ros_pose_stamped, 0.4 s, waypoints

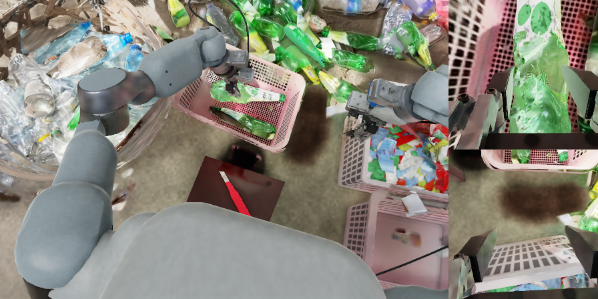R 442 -214 340, 6 24 -97, 100 -1 6, 70. L 552 94 75, 5 -35 -94, -99 -14 0, 46. Camera 100 24 1209, 20 6 -98, 28 -96 0
right_pose: {position: {x: 0.4418, y: -0.2144, z: 0.3403}, orientation: {x: -0.703, y: -0.700, z: -0.107, w: 0.065}}
right_gripper: {position: 0.0700}
left_pose: {position: {x: 0.5520, y: 0.0938, z: 0.0752}, orientation: {x: 0.742, y: -0.646, z: 0.133, w: 0.117}}
left_gripper: {position: 0.0459}

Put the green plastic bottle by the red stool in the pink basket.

right_pose: {position: {x: 0.4419, y: -0.2141, z: 0.3403}, orientation: {x: -0.704, y: -0.699, z: -0.107, w: 0.065}}
right_gripper: {position: 0.0711}
left_pose: {position: {x: 0.5516, y: 0.0945, z: 0.0608}, orientation: {x: 0.740, y: -0.651, z: 0.124, w: 0.114}}
left_gripper: {position: 0.0022}
